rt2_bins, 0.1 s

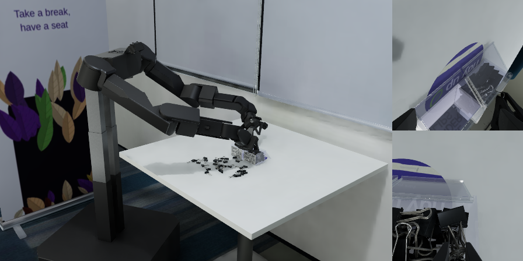R 648 67 69, 44 60 -67, 86 -49 12, 11. L 598 263 58, 40 -72 -56, 62 -24 75, 60. Camera 987 -1670 802, -32 88 -34, 94 34 0

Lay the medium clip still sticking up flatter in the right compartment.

0 128 127 130 128 128 128 247 128 128 128 128 128 128 101
